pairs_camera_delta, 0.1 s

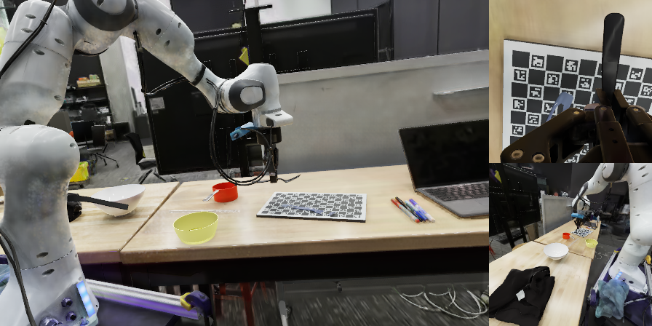R 93 48 1016, 12 96 25, 25 -27 93, 9. Camera 375, -11 -97 -23

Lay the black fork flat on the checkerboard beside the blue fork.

position x=+53 y=-1 z=-4 rotation rx=-0.9 ry=+0.3 rz=+0.7 grip=-9
